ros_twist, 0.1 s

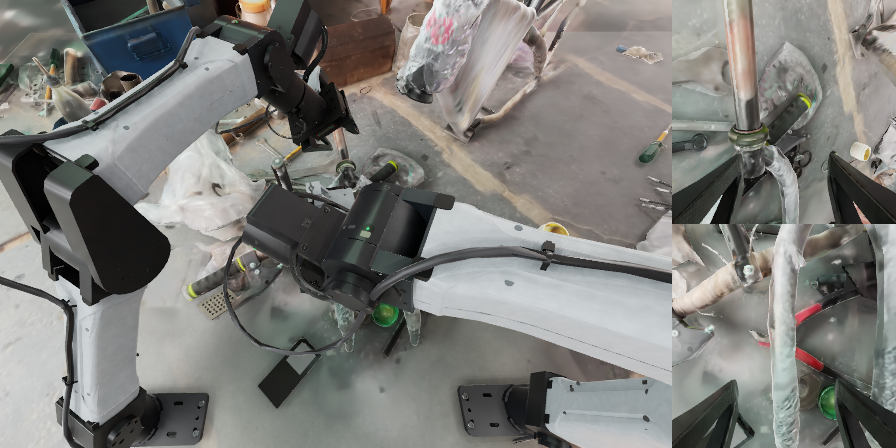R 215 -6 148, 41 6 -91, 17 -99 1, 70. L 457 -19 171, 24 -55 -80, 8 -81 58, 59. Camera 56 0 551, 48 -2 -88, -2 -100 1

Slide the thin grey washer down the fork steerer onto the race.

finished: true
